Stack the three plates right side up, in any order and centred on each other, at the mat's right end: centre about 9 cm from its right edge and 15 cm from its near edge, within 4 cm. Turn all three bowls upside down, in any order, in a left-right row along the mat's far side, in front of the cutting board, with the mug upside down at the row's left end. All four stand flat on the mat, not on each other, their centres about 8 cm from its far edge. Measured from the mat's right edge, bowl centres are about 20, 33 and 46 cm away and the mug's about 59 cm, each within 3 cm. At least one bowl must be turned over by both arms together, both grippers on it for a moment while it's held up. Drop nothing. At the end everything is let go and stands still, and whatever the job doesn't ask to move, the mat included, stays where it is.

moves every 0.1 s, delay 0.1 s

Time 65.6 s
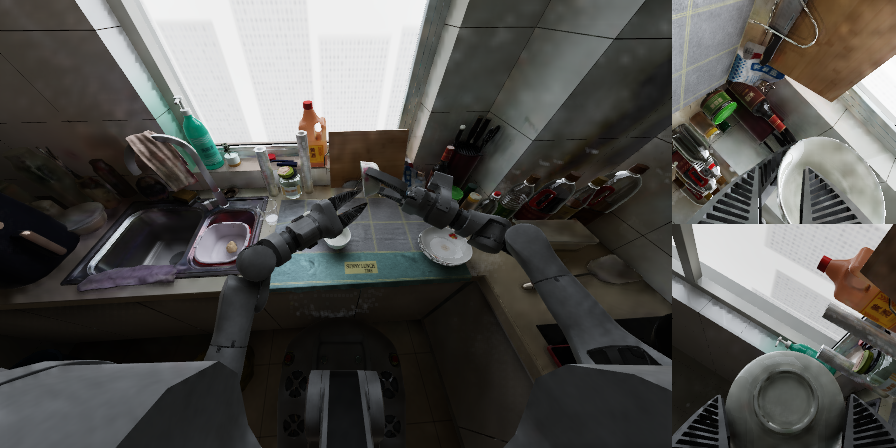C549 R525584373414489550518585549098e601592250 L520596364572509568456430556033e437599224 E500550

R512486507498501492490 L485482499503502506500
R517469515497502484490 L477465504506504514500
R510474510500501487490 L484470505505503510500
R501492502501499494490 L495484503503501502500e483497510
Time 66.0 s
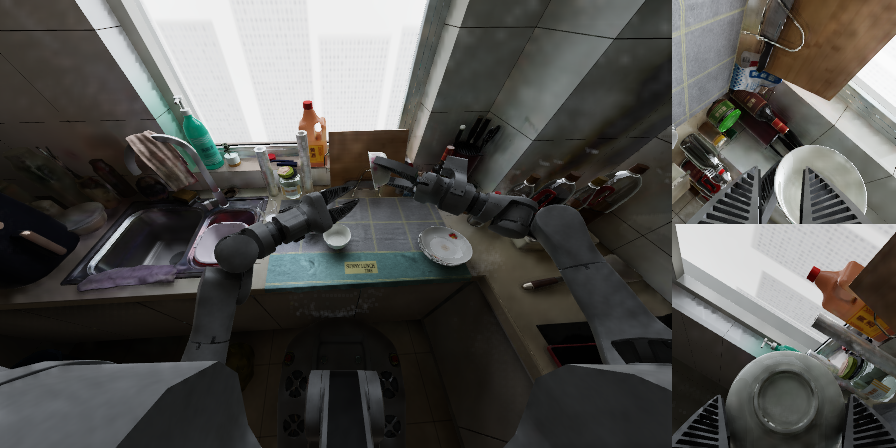C549 R530577376415500553528584546098e606589252 L514590363573515567466423554033e432598225 E500550

R498502499 L500497500e488497503
R499502500
R500502500 L501498499
R500502500 L501498499
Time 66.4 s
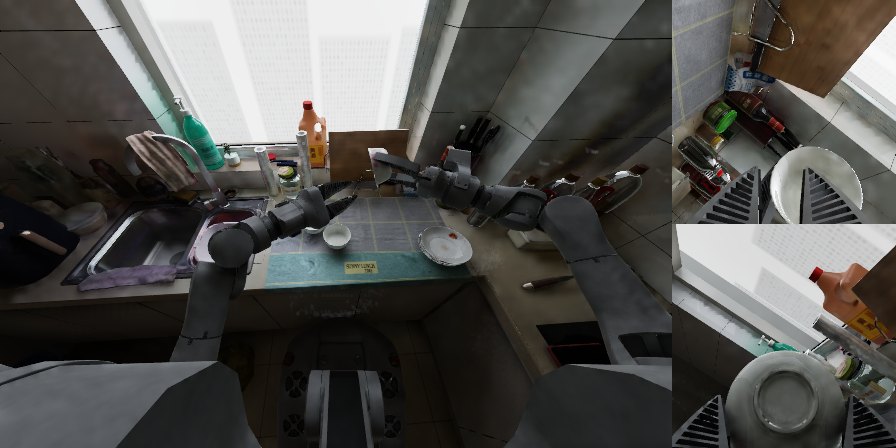C549 R530576376415502552530583547098e607587254 L513588364573515567467422553033e428597227 E500550

hold
hold
hold
L500503500501501503500e496499503
L500511501503502509500e488497507
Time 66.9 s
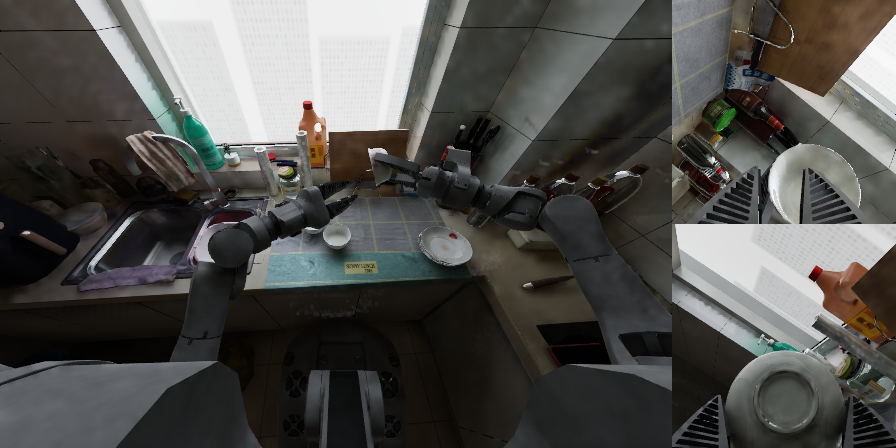C549 R530576376415502552530583547098e608587254 L513588364573514566467422553033e427597228 E500550

L499522502508504518500e478494513
L496532504512506527500e469490519
L491541505515508534500e462485524
L483547507518510540500e456479527
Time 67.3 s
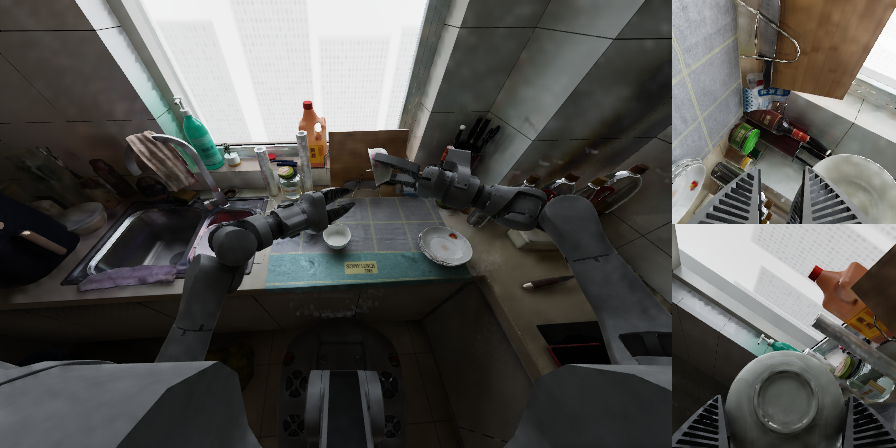C549 R530576376415502552530583547098e608587254 L512597364572527564493411545033e418594233 E500550

L473553508519512544500e454472530
L461554511519513546500e454466531
L448553514518514547500e456461530
L437549516516514546500e461458528
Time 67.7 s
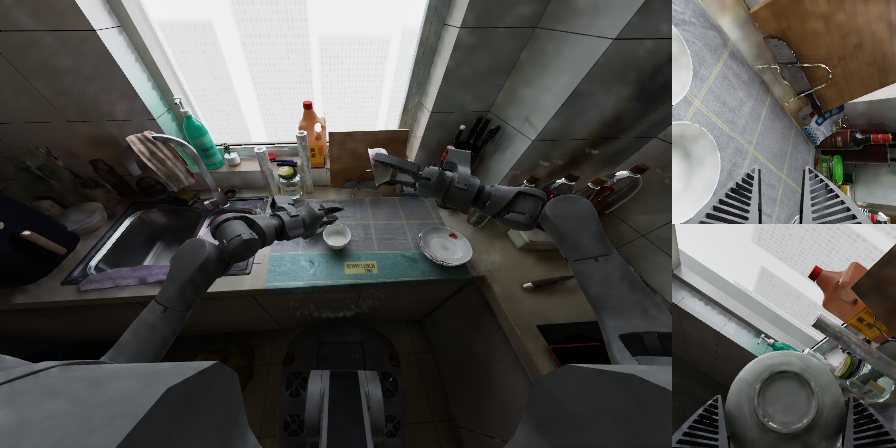C549 R530576376415502552530583547098e608587254 L501618367559550564552416518033e402584244 E500550

L430542518514514544500e466457525
L428532518512512540500e473459521
L431522518509509534500e479464517
L444514514506507526500e485472512
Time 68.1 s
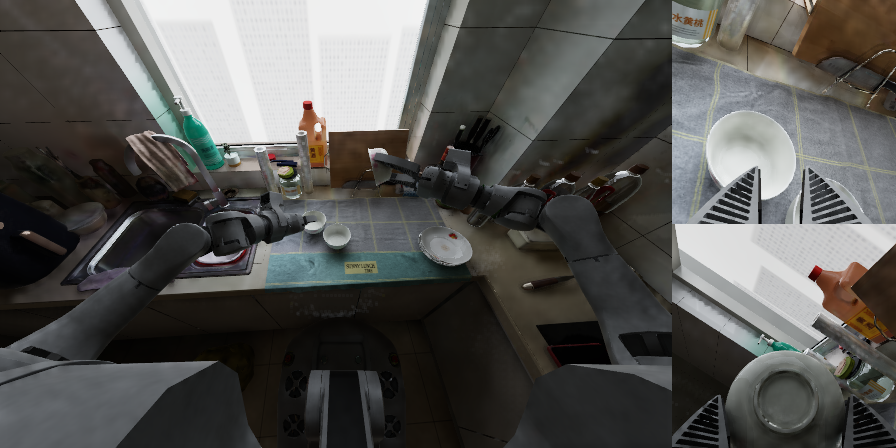C549 R530576376415502552530583547098e608587254 L475634374537566566590457493033e390569253 E500550

L463506510504504516500e491482508
L483502505502502507500e496492504
L494500503
L496500502
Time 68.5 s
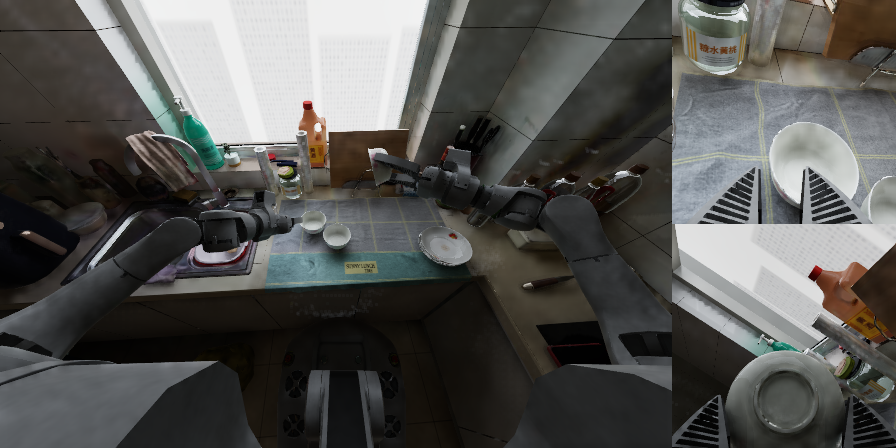C549 R530576376415502552530583547098e608587254 L464636377528569567596474487033e386562255 E500550

L497500502
L497500502
L497500502
L498500502
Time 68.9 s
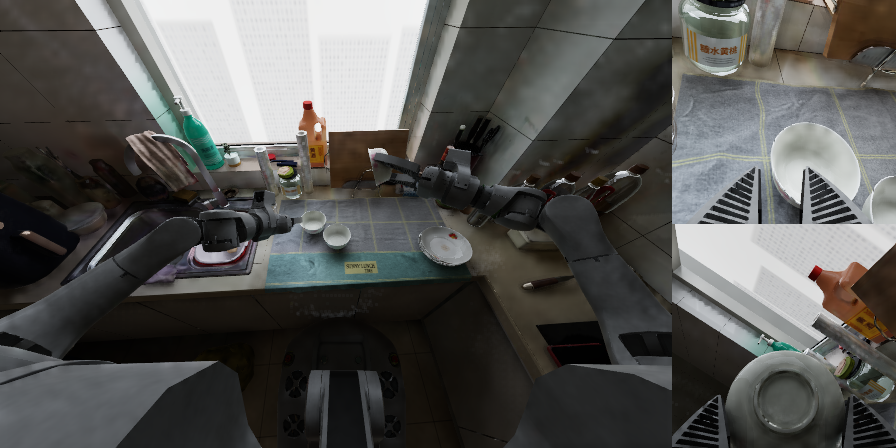C549 R530576376415502552530583547098e608587254 L463636377528569567596475486033e386562256 E500550

L498500501
L499500501
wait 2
R498508504499501498490e498501502
R495531513497501492490e496501510
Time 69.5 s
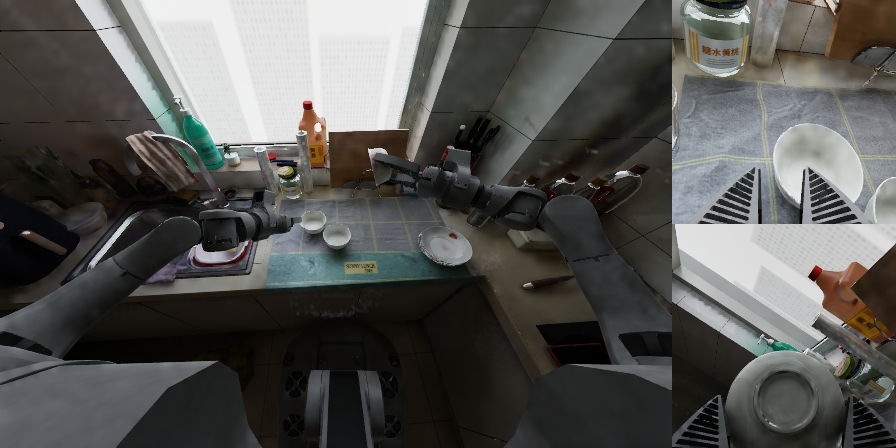C549 R530577377415503552531583546098e607587255 L463636377527568568596475486033e386562256 E500550

R494559524494502483490e493501521
R499581533492503475490e491499531
R509592539492504469490e489497539
R525594543493505463490e488493543
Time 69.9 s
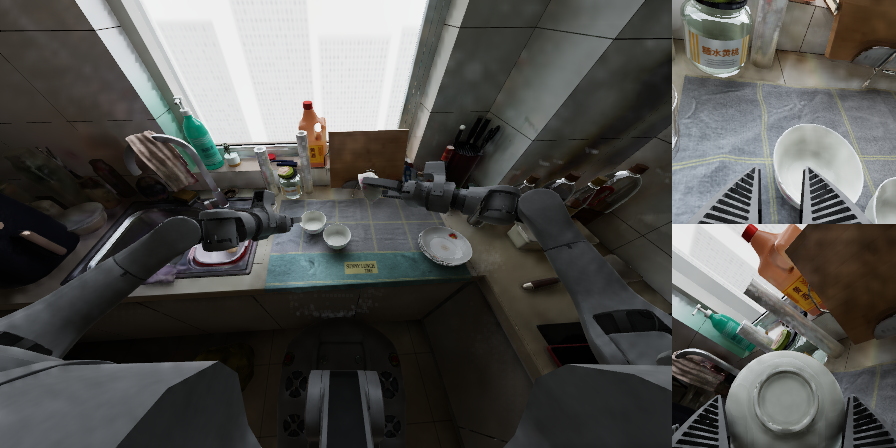C549 R529607386421533553555575536097e605587263 L463636377527568568596475486033e386562256 E500550

R543585545495506459490e488489546
R560567546498506459490e488486545
R571545546500506460490e489484541
R572522542502505465490e491483536
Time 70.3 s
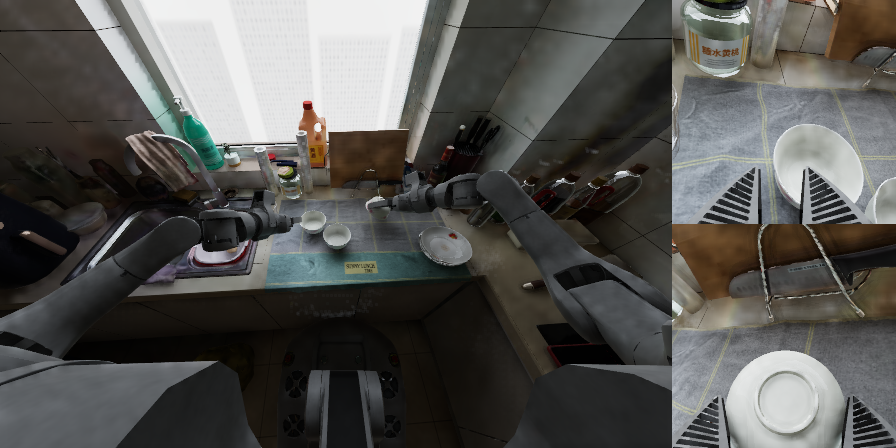C549 R549644401458574553591533525097e600584279 L463636377527568568596475486033e386562256 E500550

R561503535503504472490e494485527
R539496523502503483490e496490517
R514494512502501494490e498495508
R502496504
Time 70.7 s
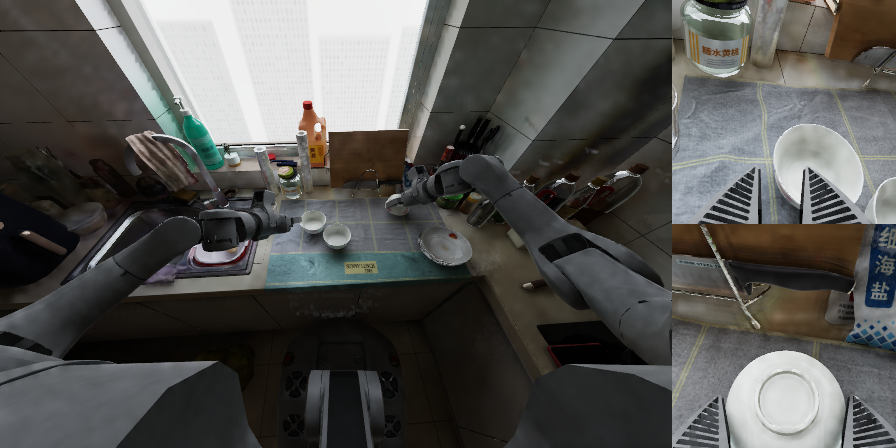C549 R570648411488582556598501521097e598579288 L463636377527568568596475486033e386562256 E500550

hold
hold
hold
R498502500 L502504503
R499503500 L503509507
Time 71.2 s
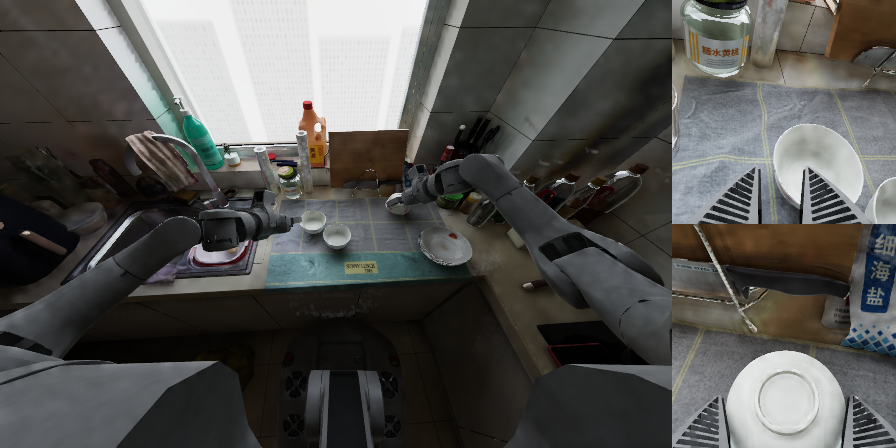C549 R570647412488582556598500521097e598579289 L463637377527569567596475486033e386562256 E500550

R499504500 L503509511
R499505500 L503508512
R500505500 L503507510
R500505500e505495501 L503507510
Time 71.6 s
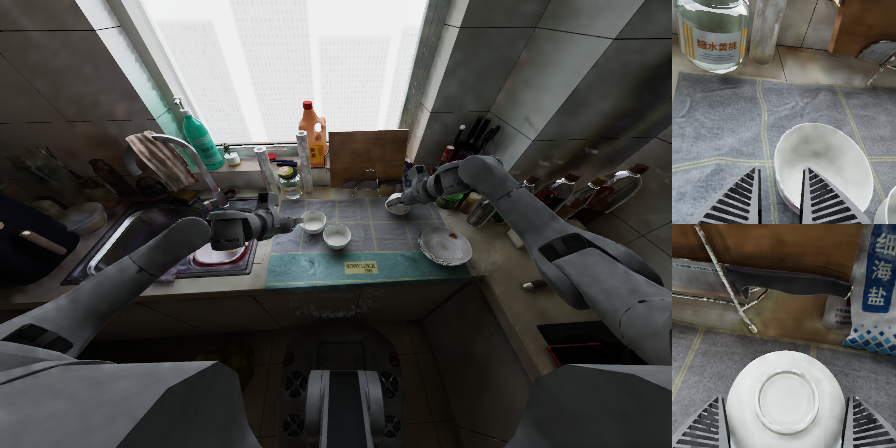C549 R570648412488581557598500521097e598579288 L464641380527569567596476486033e388565259 E500550

R499505500e506495501 L503508511
R502501502 L503509511
R501500503 L504509511
R499503500 L503507510
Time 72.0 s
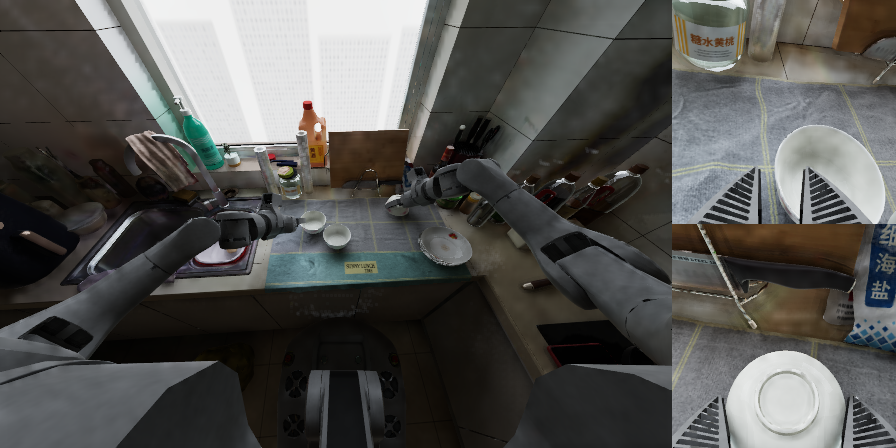C549 R570650412488582557598500521097e600578288 L465645384527569567596476486033e391568262 E500550

R498505500 L503507511
R498507501 L503508511
R499508501 L503506509
R499507500 L503504508
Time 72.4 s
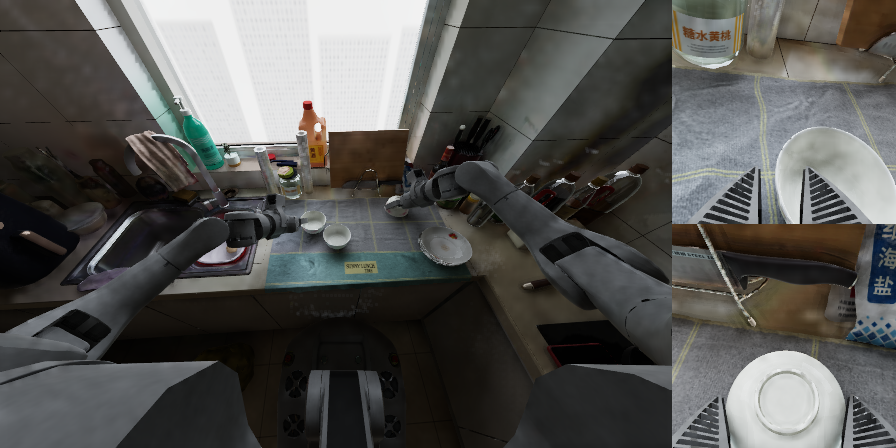C549 R570652412488582557598500521097e599578288 L466649387527569567596476486033e393570265 E500550

R499507500 L503505507
R499505500499500500516 L502502505500499500467
R499503499499500500516e502497502 L500499503500499500467
R499500500500500500515e503497501 L500499501500500500485
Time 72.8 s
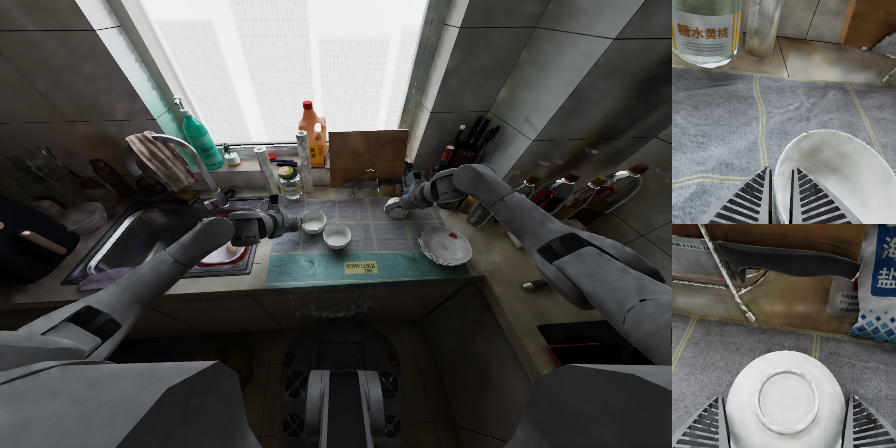C549 R570655412488582556598500521102e599579288 L467651389527569567596476486012e394572266 E500550

R501498502500501500505 L501500500500500500492
L501500500500500500492
R497499500 L500500500500500500492
hold
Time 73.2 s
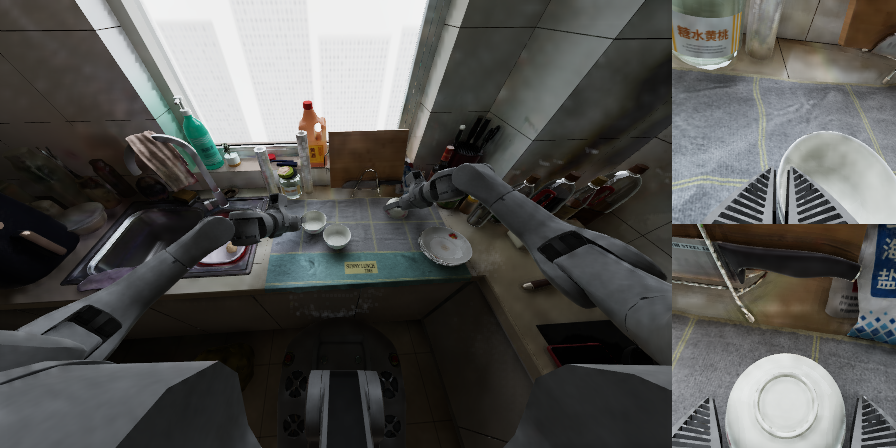C549 R570654413488582556598500521111e600578288 L467651390527569567596476486008e394571266 E500550

R501477493 L500485500
R503454487 L500470500
R499460484501499502508 L508469498499499496492
R492480482501498504508 L517479495498498492492
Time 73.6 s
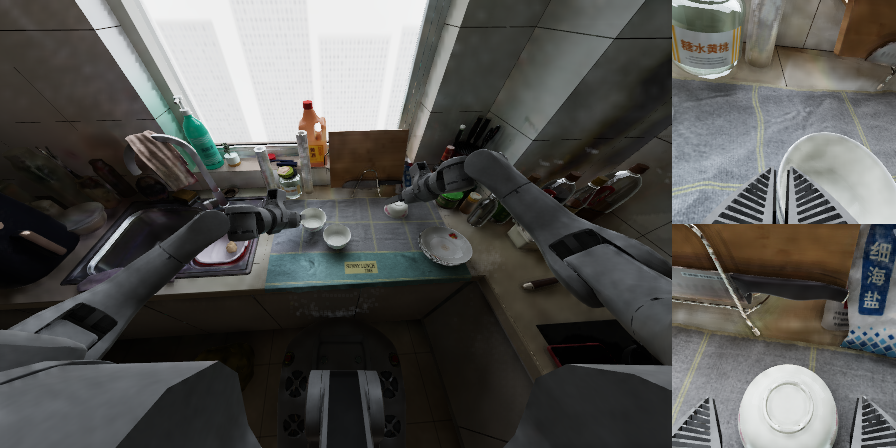C549 R570642410487581557598502520112e602576288 L467644389527569567596475487008e393570266 E500550

R489489480501497509505e523494481 L522485492495496487492
R489488481501497512500e527491478 L523486491494495483492
R493486483501498512500 L522486492493494481493
R491487483501498512500 L521487491493494481493
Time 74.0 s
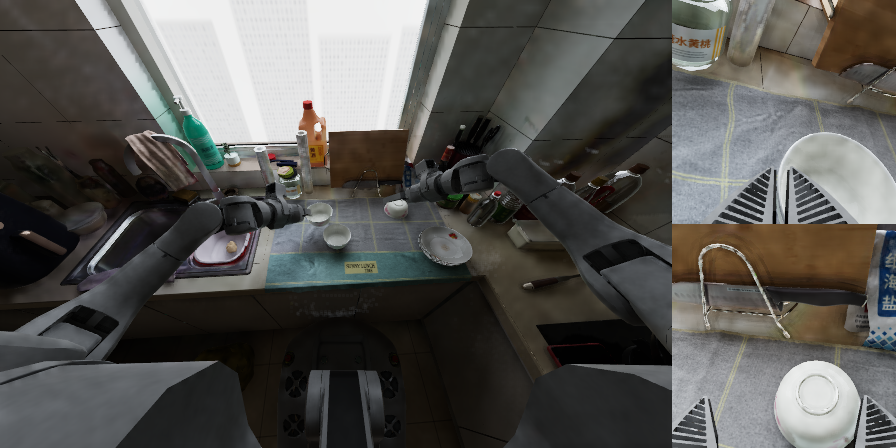C549 R564635404474577558596514524117e610574281 L475638386536568564590458494008e394572265 E500550

R489488481501497513500 L520487492493494481493
R489489480501497513500 L520488492493494481493
R489489480501498513500 L520488492492493481493
R488489480501498513500 L520487491492493481493
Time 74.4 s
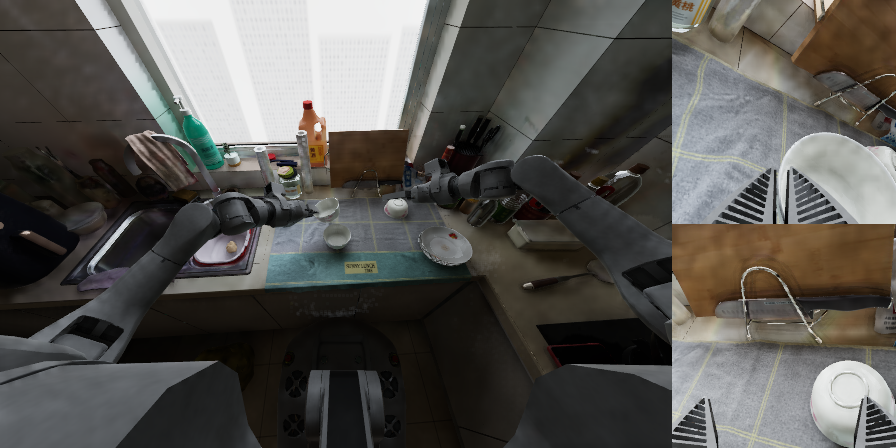C549 R559628398458569558591531529117e617573272 L484632383548563561576436506008e396576261 E500550

R488490480501497513500 L520486492493494481493
R488490480501497513500 L520487492493494481493
R488489481501497513500 L520487492493494481493
R488490480501497513500 L520486492493494481493
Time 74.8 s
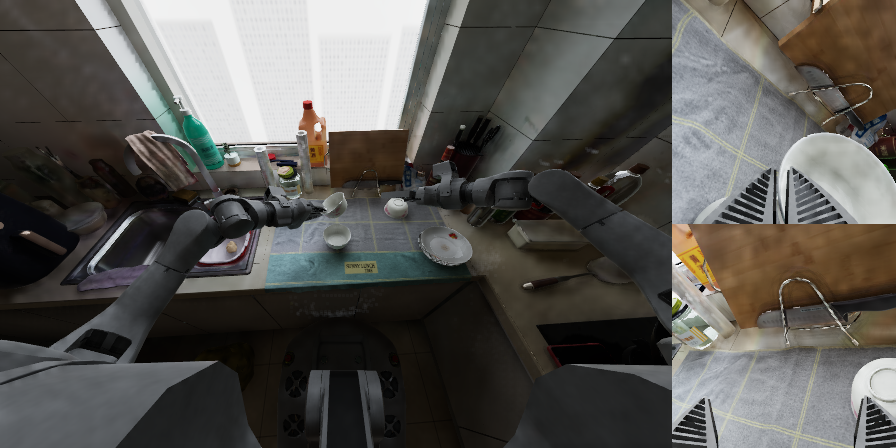C549 R554621391443558558582547533117e621571263 L492627380558556559557420519008e399580257 E500550

R488489481501497513500 L520485492492494481493
R488489481501498513500 L521485492492494480493
R488489482501498514500 L520485492493493481493
R488490481500497514500 L520485492493493481493
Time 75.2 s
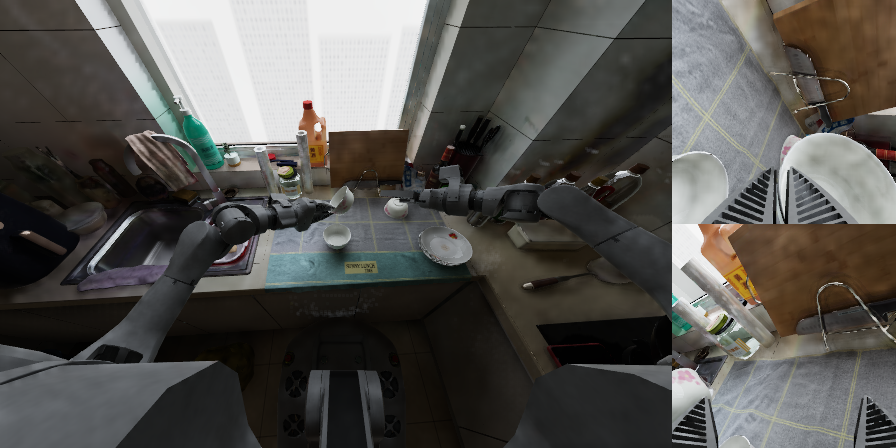C549 R549614385431544557570560538117e622572256 L500622377567546559533411532008e404585252 E500550

R488488482500497514500 L521484492493494480493
R489486483501498513500 L520484493493494480493
R488487483501498514500 L519484493493493481493
R487487482501498514500 L519484493492493481493
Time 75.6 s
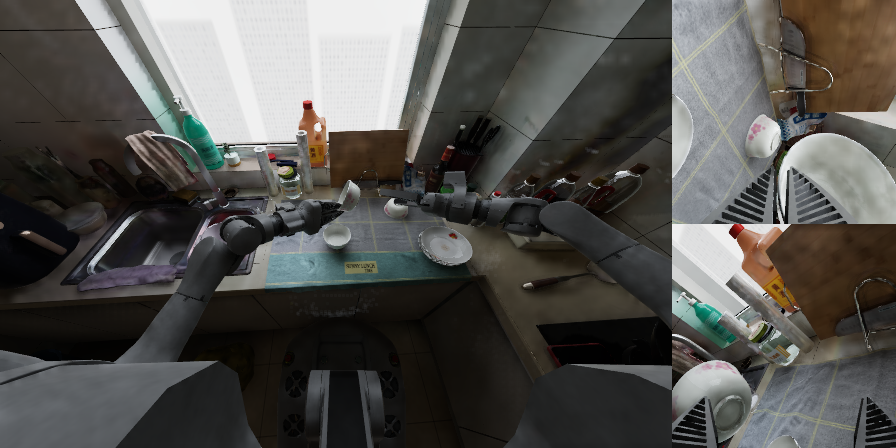C549 R544608378421529554556571543117e622573251 L508616374572534561507410542008e410590245 E500550

R488486484501498514500 L520485492492494480493
R489485484501498514500 L521485491493494480493
R489485484502498514500 L520485491493494480493
R488486483502498514500 L520485491492494480493
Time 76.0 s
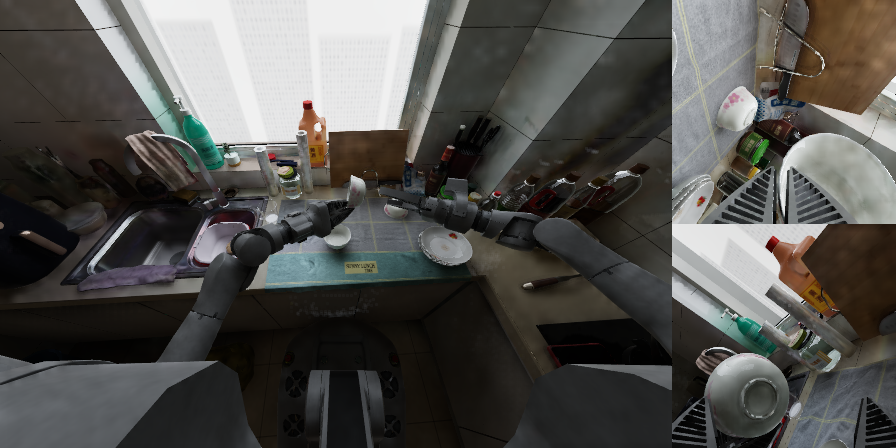C549 R538601371415512552539579546117e619577246 L516610371574521564480416550008e418595238 E500550

R488486484501498514500 L519485492492494481493
R488487484501497513500 L519484492493494481493
R494492491501498508500 L511490496496496488493
R499499497 L503497499498498495493
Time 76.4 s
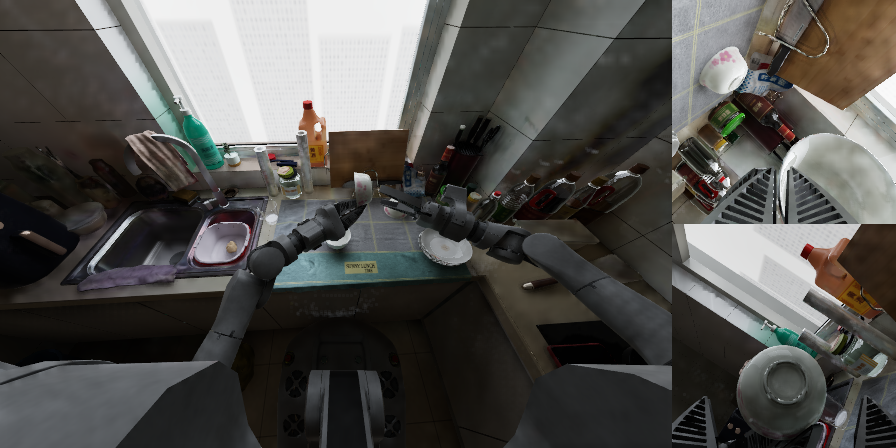C549 R534594365413495548523584549117e616581243 L524605367573510568458428555008e427598231 E500550

hold
hold
hold
hold
hold
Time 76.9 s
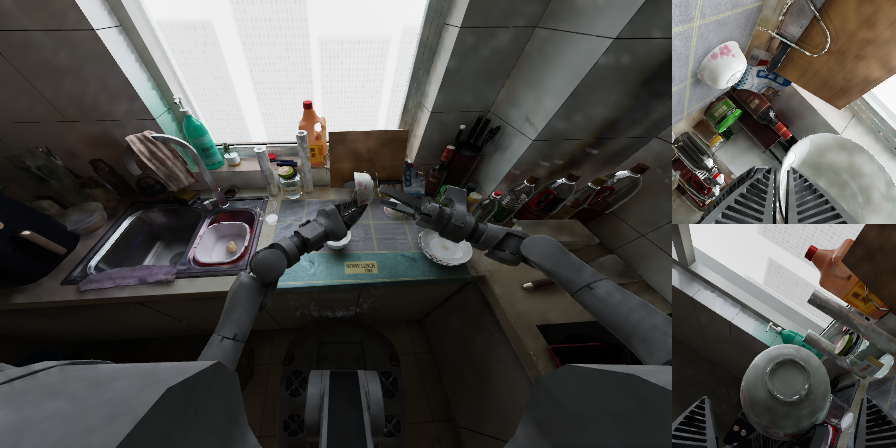C549 R534594365413494548521584550117e615581243 L524604367572509569456430556008e429598230 E500550

hold
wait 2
R494500503500501501500
R489499506
R487497508500501502500
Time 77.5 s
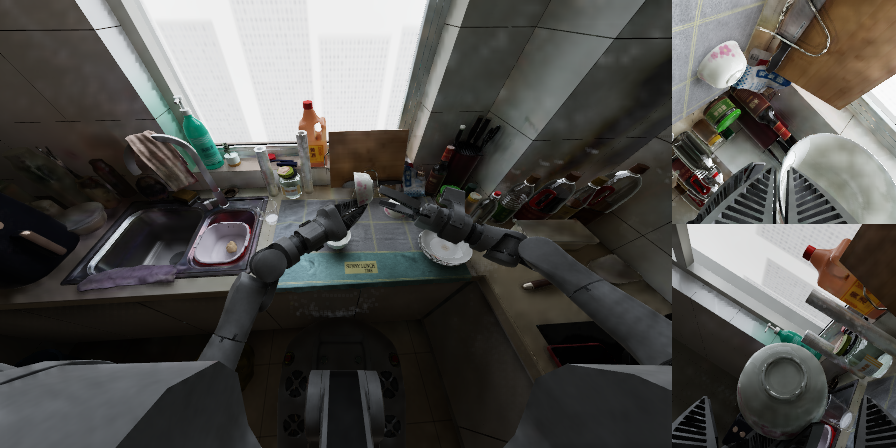C549 R532595365413494549521584549117e614582243 L524604367572508569455430556008e429598230 E500550

R487495509501501503500
R486495509501502503500
R487496510501502502500
R486495508501501502500
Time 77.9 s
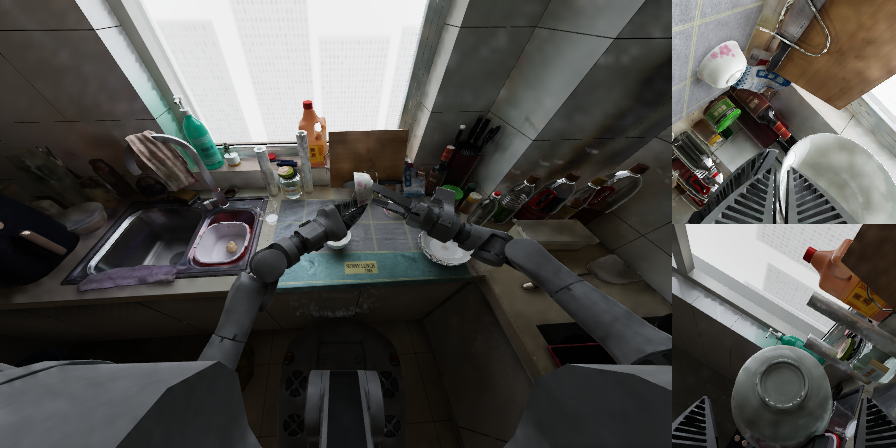C549 R527595368414491551520585549117e611585244 L524604367572508569455430556008e429598230 E500550

R489495507
R490495508
R488496508
R487496509
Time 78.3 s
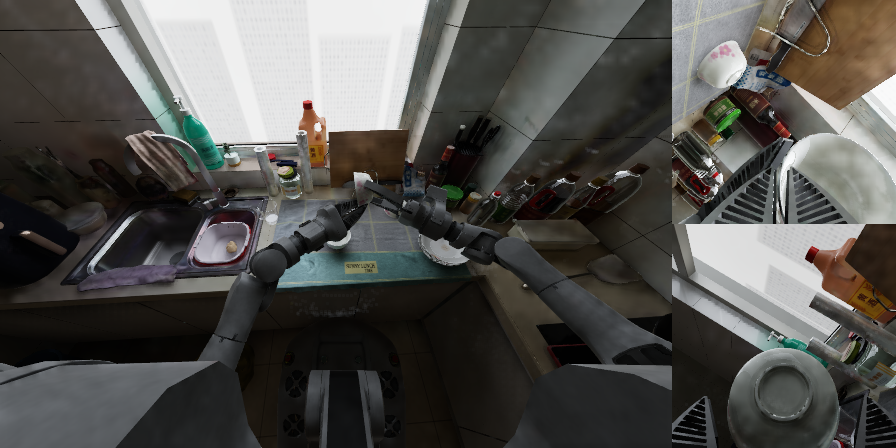C549 R523594371415489551519585549117e608588246 L524604367572508569455430556008e429598230 E500550

R490496507
R495496504501501501460
R498498501501501500460
R499499500500500500460
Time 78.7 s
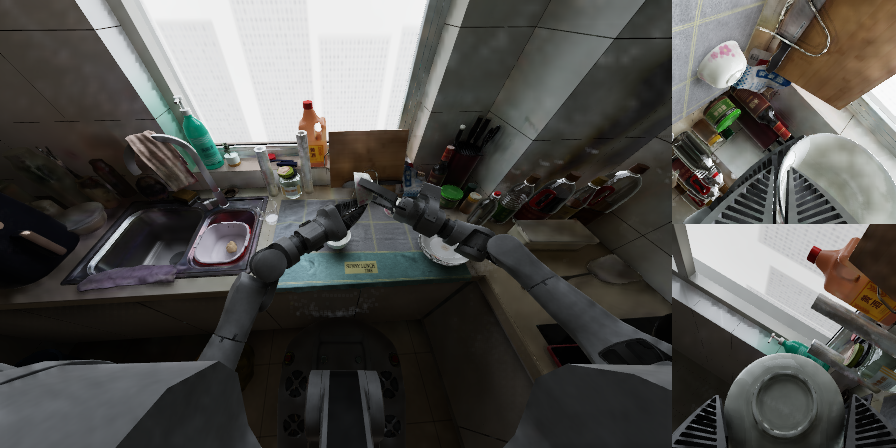C549 R520593373415488552518585549100e606589248 L524604367572508569455430556008e429598230 E500550

R500500500500500500460
R500500500500500500460
R499500500500500500460
hold
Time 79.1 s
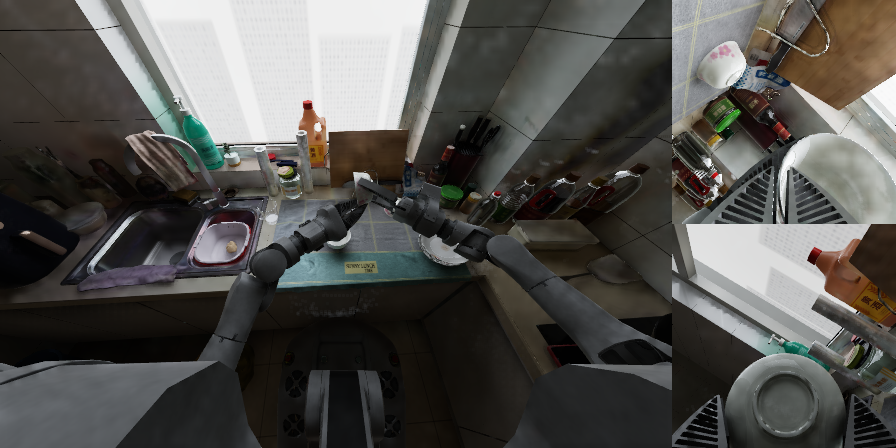C549 R520593373415488552518585550099e606589248 L524604368572508569455430556008e429598230 E500550

hold
L500500499500500500527
L500499499500500500527
L500500499500500500522
L500499500
hold
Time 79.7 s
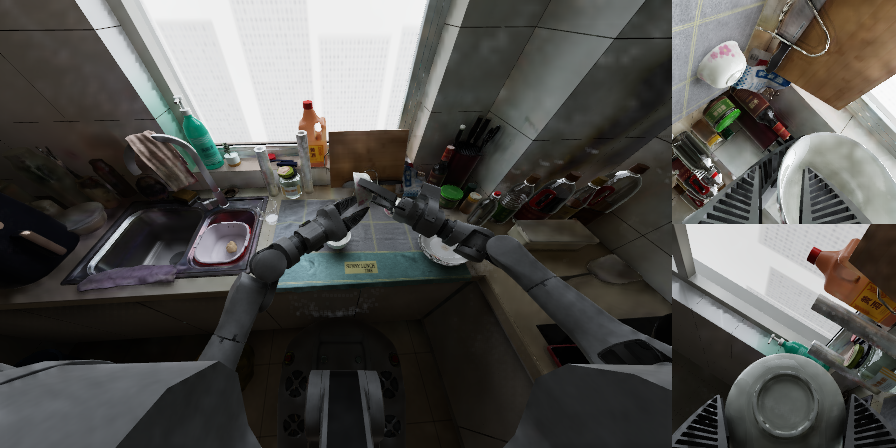C549 R520593373415488552519585550099e606589248 L524604367572508569455430556032e429598230 E500550

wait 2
R506498500 L496500496
R511497500 L492499492
R515496500 L489499489
R516496499 L489500488
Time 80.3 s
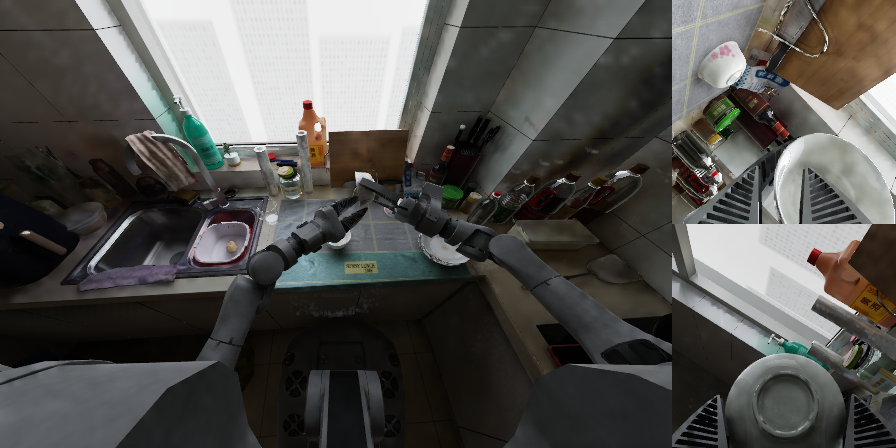C549 R522593373415489552519585550099e607588248 L522604366572508569454431556032e428597228 E500550

R516496500 L489500488
R511483506499500492490 L487487493502502505500
R507470512499501484490 L484474497505504510500
R504465517500500480490 L480468500506505512500
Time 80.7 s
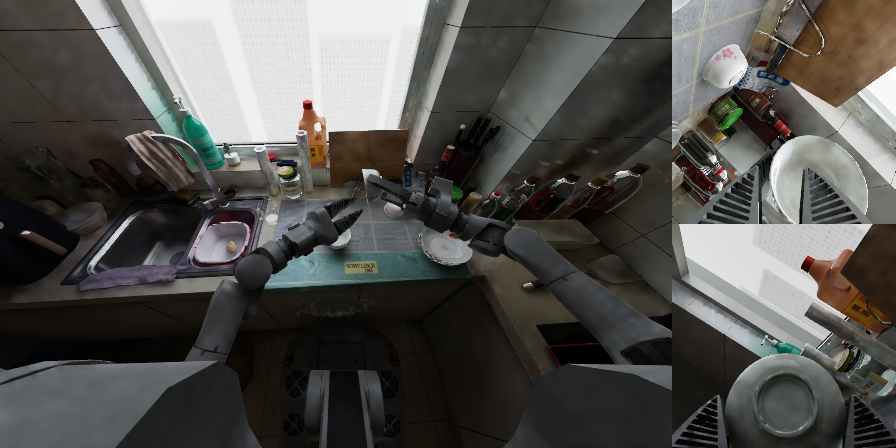C549 R527589375415496553526584548099e611584249 L517601362573510568459428555032e424595225 E500550

R503470521499500479490 L478468501506505512500
R506469528500500479490 L474471501507505511500
R507467531501500480490 L471473501507505511500
R505475520501500488490 L483484500504503508500
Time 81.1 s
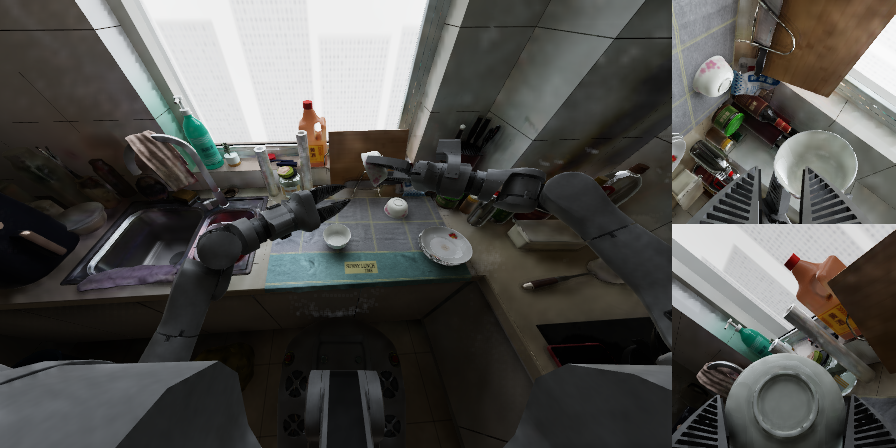C549 R529581384418522553549575545099e619574260 L507589362575516564474418552033e415592228 E500550

R504482510502500496490 L496493500502501503500e488493505
R501495501 Le493496502
R500498500
R500497500
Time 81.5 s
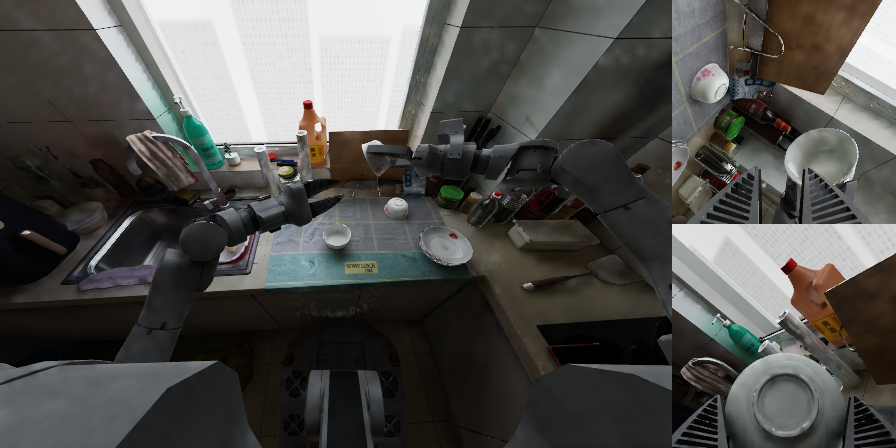C549 R530576387420527553554570546099e621570267 L504586362576518563479416549033e410589230 E500550

R500497500
R500497500
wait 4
L501501500501501502500e498499501
L504505500503502506500e495498505
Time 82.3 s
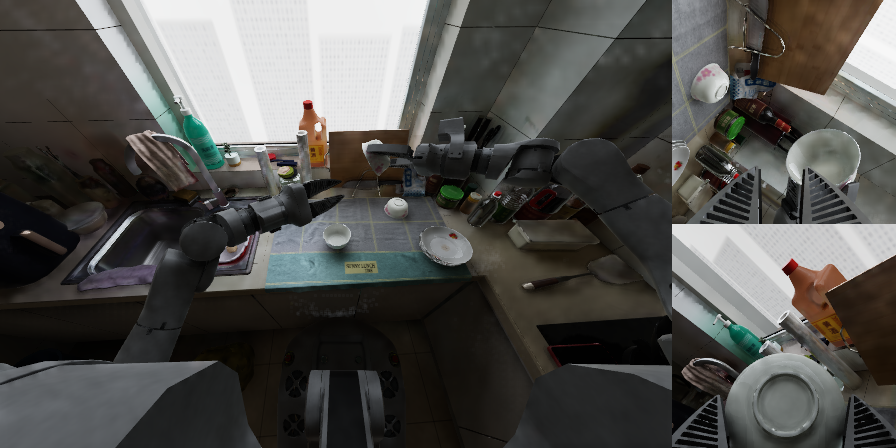C549 R530575387420527553554570546099e621570267 L504586362576518563479416550033e410589231 E500550

L507510499507503512500e491495509
L509516498511505518500e487493513
L511520497514508522500e484490518
L511525497516510526500e481487522
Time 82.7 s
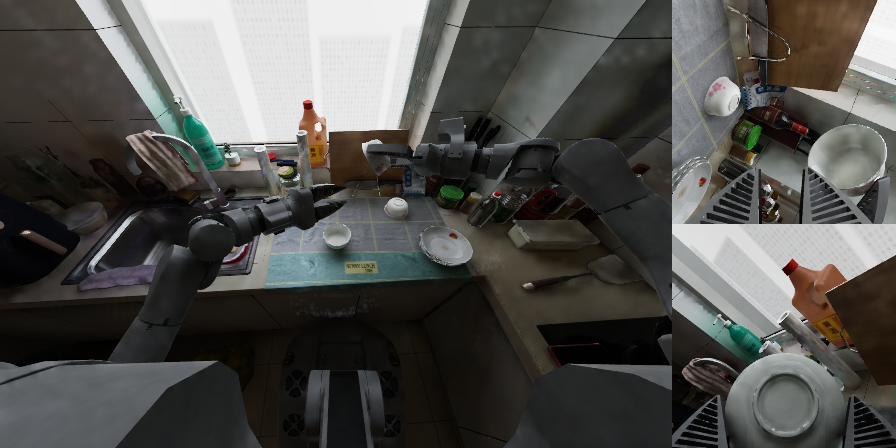C549 R530575387420527553554570546099e621570267 L507592361575525561497409542033e406587234 E500550

L507531497518511530500e479484524
L502535497519512533500e479481525
L496539497519513534500e479479525
L489541498519514534500e479477525
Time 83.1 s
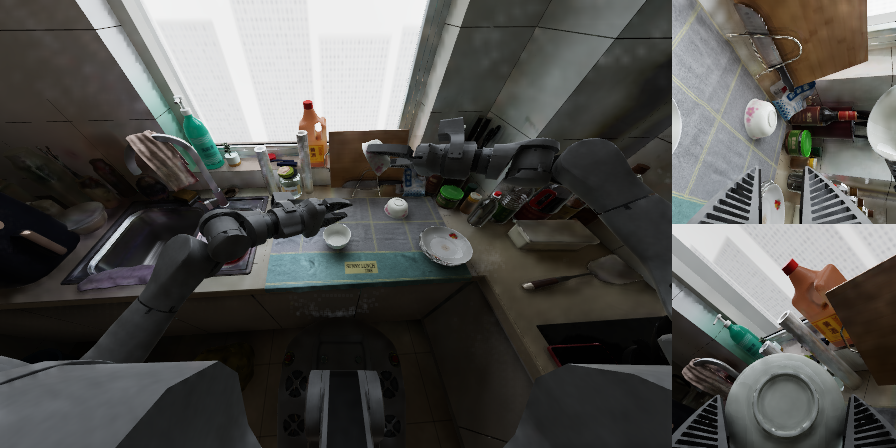C549 R530575387420527553554570546099e621570267 L510606359570542558540410517033e399581243 E500550

L481543499518514535500e480475524
L474543502516514534500e482475522
L468538504515513532500e484475520
L463534507513512530500e486476517
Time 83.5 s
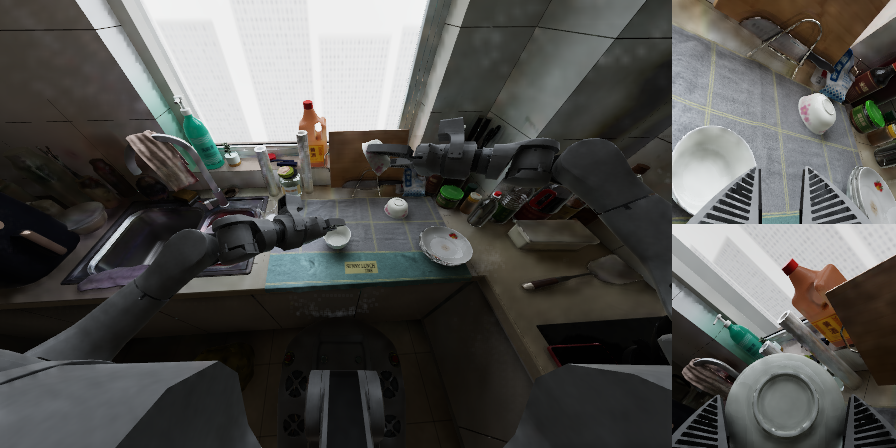C549 R530575387420527553554570546099e621570267 L502624359558558557577437487033e392572251 E500550

L462529507511511527500e489478514
L465521509509508523500e491481511
L471515507507506517500e493485508
L481507507505504511500e496490504
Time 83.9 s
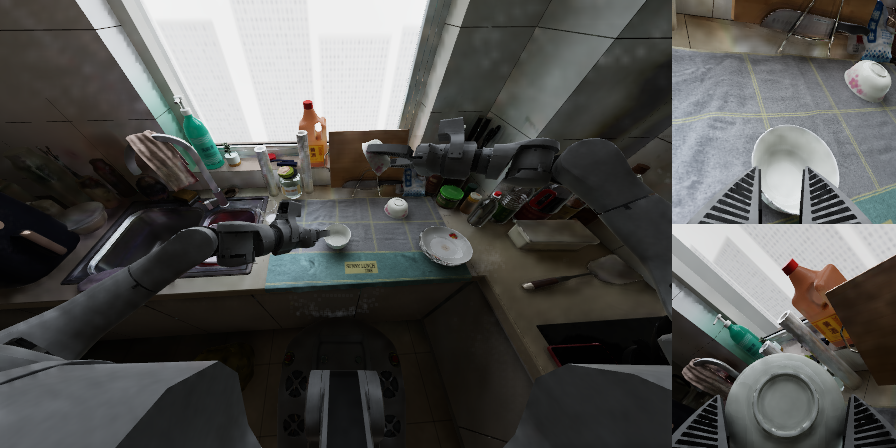C549 R530575387420527553554570546099e621570267 L489635361544568559590468469033e388565257 E500550

L491502503502502505500e498496502
L496499503
L497498503
L497498503
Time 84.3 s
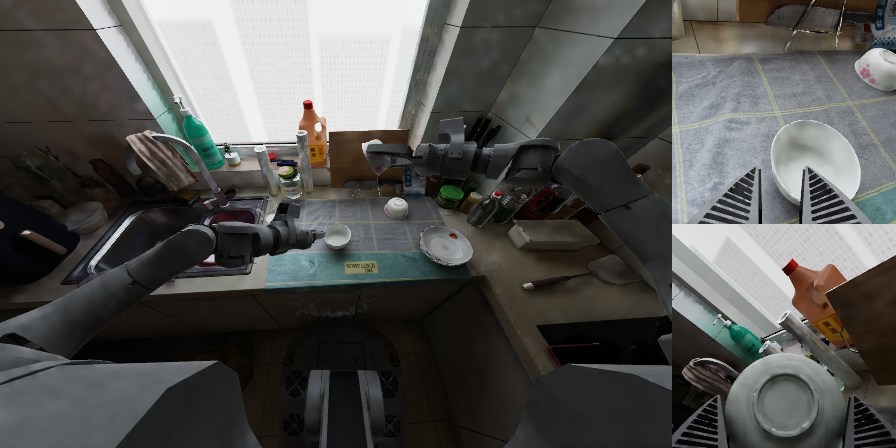C549 R530575387420527553554570546099e621570267 L486637361542569559590474466033e387563258 E500550

L497498503
L497498503
L498499503
L499499502
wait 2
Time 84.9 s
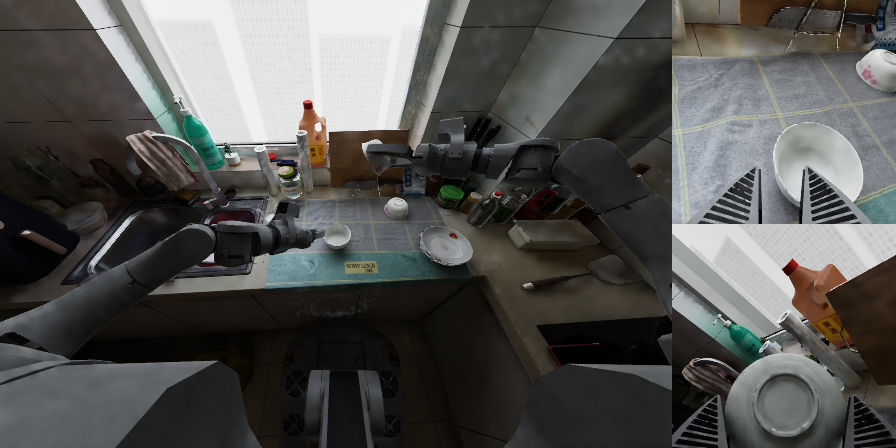C549 R530575387420527553554570546099e621570267 L486636362541569559591475466033e387563258 E500550

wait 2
R501508503500501499490e498503501
R502530511498502494490e492507507
R504560520495503488490e484513515
R503580526494504482490e477516524
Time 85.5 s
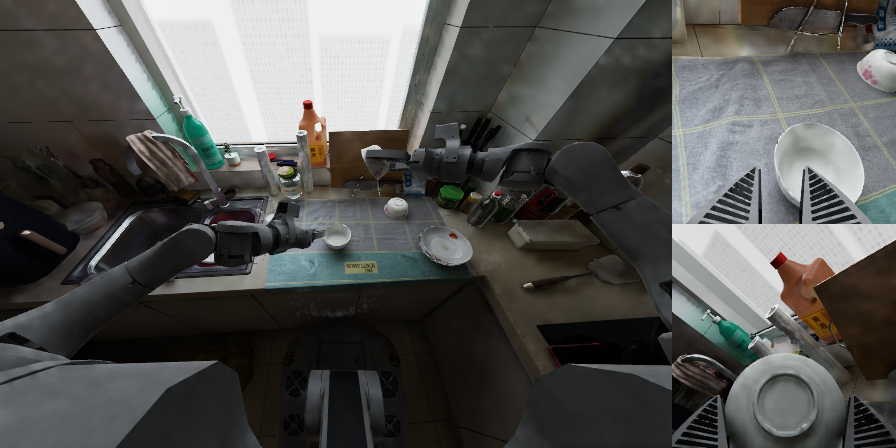C549 R531584390422533554559568543099e618571269 L486636362541569560591476466033e387563258 E500550

R501591529495503477490e470517530
R499594528495502473490e464514536
R500587528496500470490e461510540
R502572528499498469490e460504540
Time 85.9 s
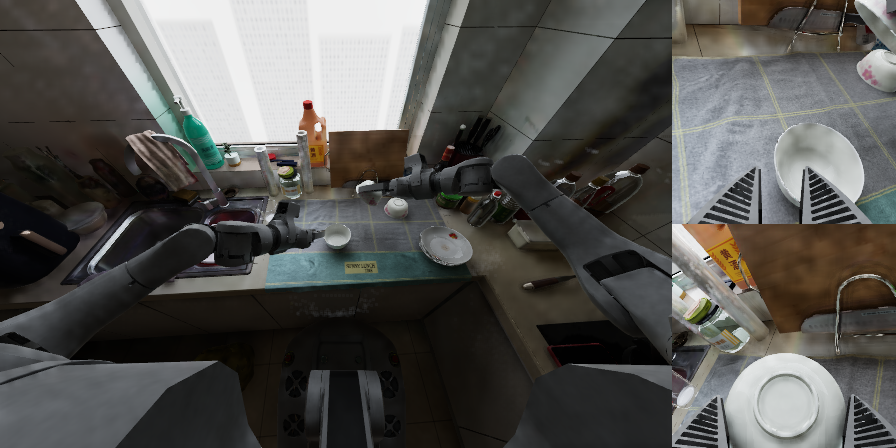C549 R533625399441562552581547535099e607577280 L486636362541569560591476466033e387563258 E500550

R506553529502497469490e462499537
R508534528504497471490e467496532
R508516525505497477490e474494525
R506503519504498486490e483496515
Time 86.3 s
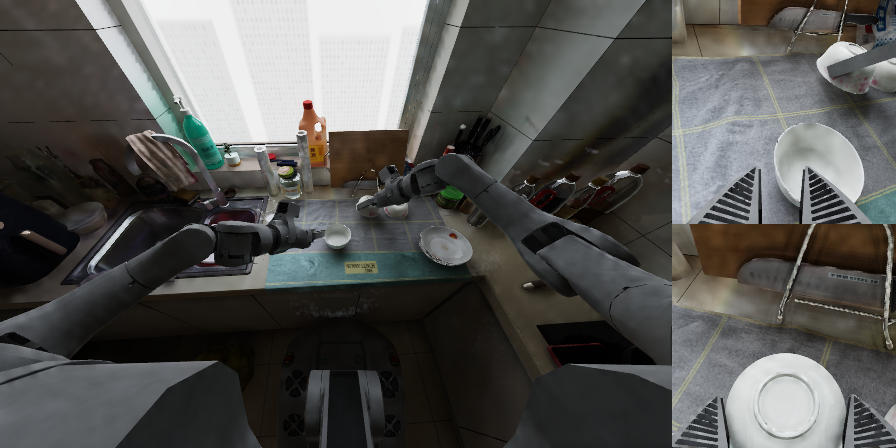C549 R536647408470581551592510539099e594578293 L486636362541569560591476466033e387563258 E500550

R503499510502499494490e492498507
R501499503
hold
hold
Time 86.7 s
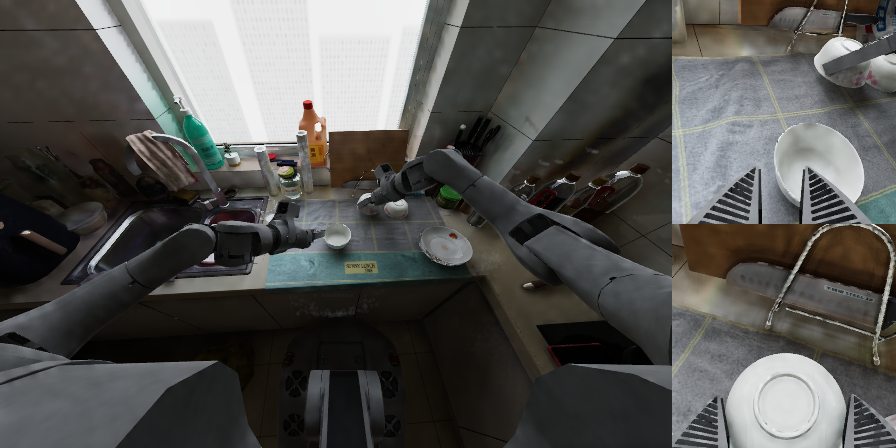C549 R537647411476582552592501540099e590577297 L486636362541569560591476466033e387563258 E500550

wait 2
R501502501 L502504504
R500504501 L504508507
R500504501 L505510510
R499504501 L506510510
